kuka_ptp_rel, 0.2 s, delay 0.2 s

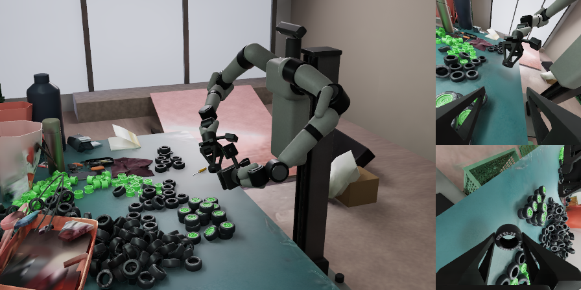R joints -31 52 -62 -125 -28 -4 -40, 327 60 106, 5 71 -70, 59 55 60, 50. L joints -30 83 -56 -94 64 -24 -80, 338 245 159, -2 -97 -24, -96 -5 29, 73. Camera 907 1704 827, -32 -88 -34, -94 34 0

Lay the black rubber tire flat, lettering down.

R: PTP_REL {A1 2.88, A2 -0.24, A3 3.28, A4 3.98, A5 1.02, A6 -9.81, A7 5.88}
R: GRIP(43.3)
L: PTP_REL {A1 0.68, A2 -2.03, A3 -0.96, A4 -1.95, A5 0.30, A6 0.01, A7 2.62}
L: GRIP(74.6)
